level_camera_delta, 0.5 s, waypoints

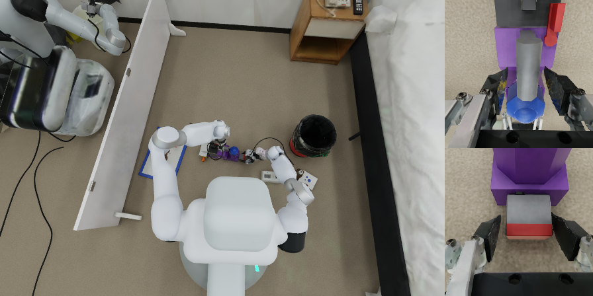R 152 1472 429, -65 75 13, 21 1 98, 58. L 17 1344 461, 11 99 -3, 22 1 98, 45. Camera 1491, 0 95 32, 100 0 0

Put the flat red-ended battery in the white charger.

R506500500500500500443 L498506501501500500455
